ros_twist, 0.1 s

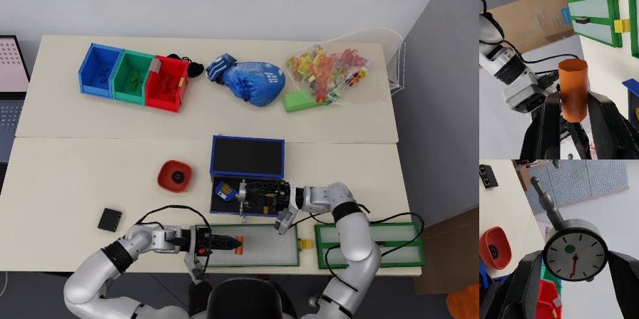R 307 -8 206, 6 100 2, 26 -4 97, 44. L 194 18 180, 2 -97 -25, 26 25 -93, 17. Camera 63 20 1018, 37 0 -93, 3 -100 2

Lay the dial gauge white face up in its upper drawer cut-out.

right_twist: {linear: {x: 0.000, y: 0.000, z: 0.000}, angular: {x: 0.00, y: 0.00, z: 0.00}}
right_gripper: {position: 0.000}
left_twist: {linear: {x: 0.000, y: 0.000, z: 0.000}, angular: {x: -0.01, y: 0.04, z: -0.11}}
left_gripper: {position: 0.000}
